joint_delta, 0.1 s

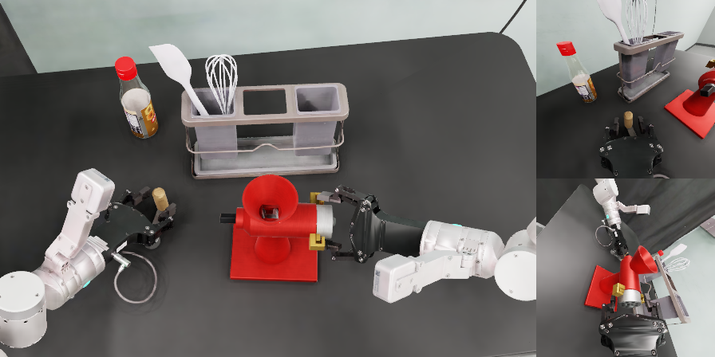R joints 9 46 -31 -99 -11 -18 28, 431 -83 111, 48 81 -35, 69 -11 71, 62. L joints -18 45 41 -79 -38 2 -18, 526 163 38, 70 -60 -38, -66 -76 0, 44. Camera 100 42 841, 49 -6 -87, -13 -99 0

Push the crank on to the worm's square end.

L490487504514506498500501
